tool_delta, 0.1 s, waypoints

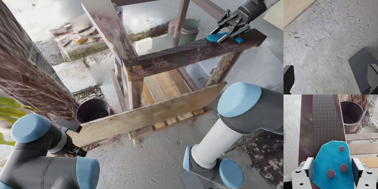R 322 332 528, -66 73 -16, -25 -2 97, 45. L -287 632 135, 0 100 1, 95 0 -32, 85. Camera 941, 1 82 57, 100 -1 0

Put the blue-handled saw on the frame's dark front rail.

R500500500500500500460
